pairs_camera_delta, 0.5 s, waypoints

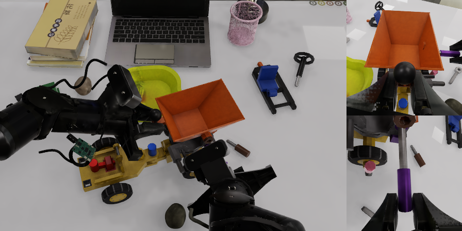R 111 127 678, 16 -5 99, 87 -47 -17, 16. L -38 12 668, 78 8 62, 35 77 -53, 14. Camera 726, 0 -56 -83

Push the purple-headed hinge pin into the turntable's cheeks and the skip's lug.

R: position x=-2 y=-6 z=+2 rotation rx=+0.7 ry=-0.4 rz=-0.1 grip=-16 | L: position x=+0 y=+0 z=-1 rotation rx=+0.4 ry=-0.5 rz=+0.0 grip=-14
